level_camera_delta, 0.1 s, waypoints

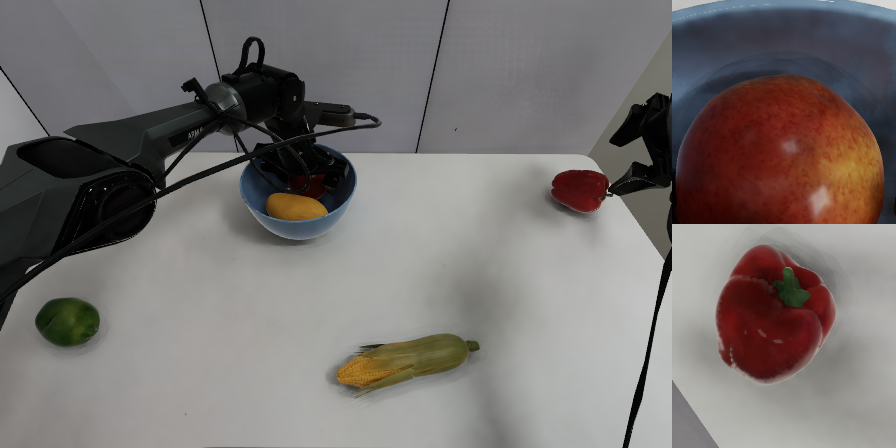R 473 393 467, -12 95 27, -34 22 -91, 98. L -49 458 491, 13 96 26, 93 -3 -36, 89. Camera 521, 0 76 65, 100 0 0

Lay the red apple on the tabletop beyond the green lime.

R500500500500501500501 L499506507501499499497
